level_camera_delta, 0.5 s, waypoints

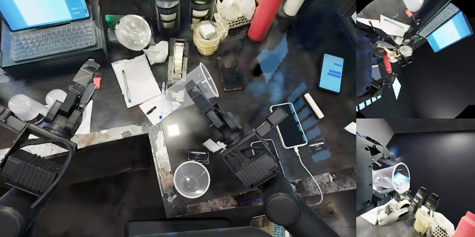R 38 519 299, -59 -16 79, 32 86 41, 80. L -192 474 304, 31 11 94, 36 -93 -1, 91. Camera 747, 0 93 37, 100 0 0

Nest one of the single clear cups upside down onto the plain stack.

R449456561479515538483 L609511486507501452501
